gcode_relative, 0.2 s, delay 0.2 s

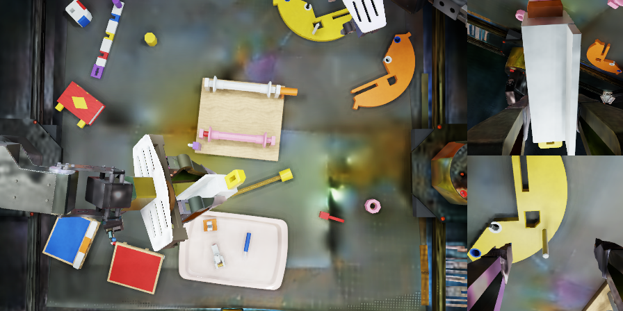R 305 -199 99, 0 0 -100, -95 -32 0, 62. L -31 27 273, -2 -71 -70, 89 30 -33, 27. Camera -6 -4 846, 4 1 -100, 1 -100 -1

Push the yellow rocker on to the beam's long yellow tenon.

T1 G91 G1 X0.4 Y-0.4 Z-0.7 A0.0 B0.0 C0.0 S63.0
T2 G91 G1 X0.0 Y0.0 Z0.0 A0.0 B0.0 C0.0 S0.0
